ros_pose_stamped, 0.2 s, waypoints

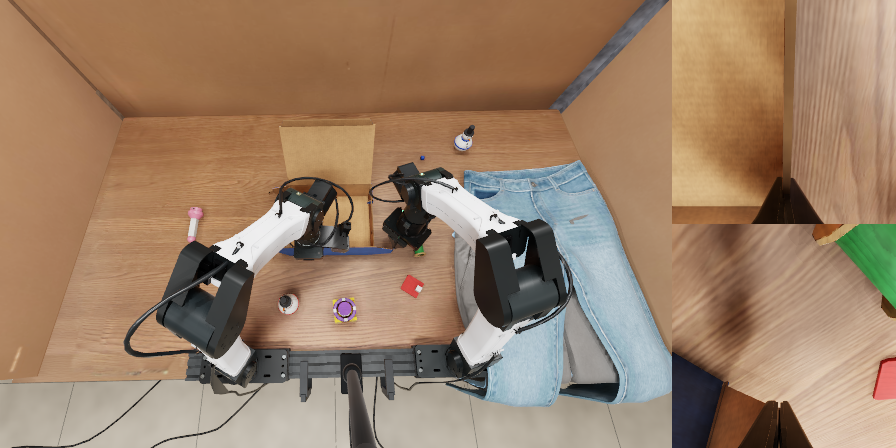R 278 -127 63, -20 17 -97, -68 -73 1, 2. L 276 92 61, -2 -1 -100, -100 2 2, 2. Camera 43 25 826, 36 0 -93, -3 -100 -1
right_pose: {position: {x: 0.2785, y: -0.1274, z: 0.0625}, orientation: {x: -0.922, y: 0.364, z: 0.124, w: 0.042}}
right_gripper: {position: 0.0023}
left_pose: {position: {x: 0.2755, y: 0.0919, z: 0.0614}, orientation: {x: 0.700, y: -0.714, z: -0.003, w: 0.008}}
left_gripper: {position: 0.0025}

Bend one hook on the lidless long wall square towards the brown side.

right_pose: {position: {x: 0.2890, y: -0.1191, z: 0.0606}, orientation: {x: -0.984, y: 0.135, z: 0.118, w: 0.017}}
right_gripper: {position: 0.0000}
left_gripper: {position: 0.0000}
